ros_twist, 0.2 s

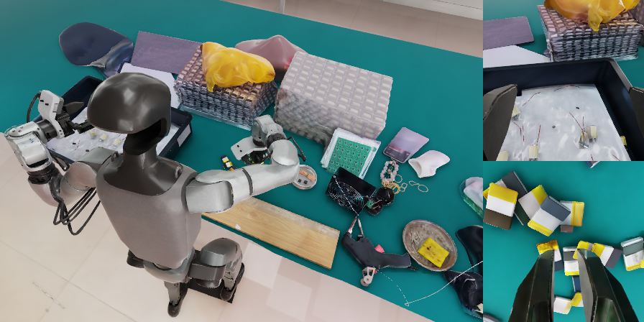R 285 -163 39, -8 8 -99, 74 67 -1, 15. L 157 283 260, 91 -32 -26, -33 -94 1, 82. Camera -222 -275 823, 52 17 -84, 31 -95 0

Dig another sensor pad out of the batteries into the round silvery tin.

right_twist: {linear: {x: -0.003, y: 0.002, z: -0.006}, angular: {x: 0.00, y: 0.00, z: 0.00}}
right_gripper: {position: 0.014}
left_twist: {linear: {x: 0.000, y: 0.000, z: 0.000}, angular: {x: 0.00, y: 0.00, z: 0.00}}
left_gripper: {position: 0.082}
